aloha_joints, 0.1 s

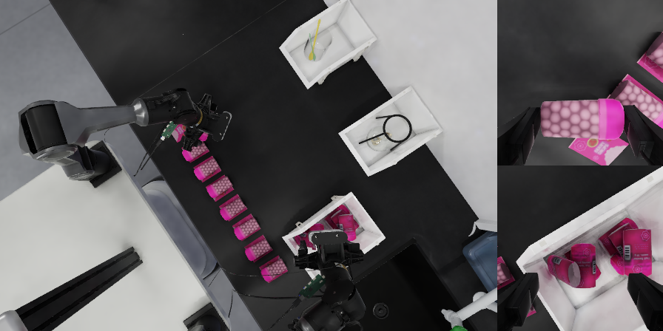R joints -2 107 -88 16 66 -68, 410 -255 132, 20 24 -95, 88 -47 7, 83. L joints -15 105 -65 -6 52 45, 328 192 48, 6 -8 -99, -84 -55 -1, 72. Camera 336 -26 935, 4 6 -100, 82 -57 0
[-0.261, 1.826, -1.138, -0.099, 0.906, 0.783, 0.73, -0.031, 1.867, -1.539, 0.272, 1.155, -1.182, 0.84]

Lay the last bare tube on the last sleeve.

[-0.166, 1.736, -0.970, -0.180, 0.871, 1.291, 0.63, -0.031, 1.867, -1.539, 0.272, 1.155, -1.182, 0.84]
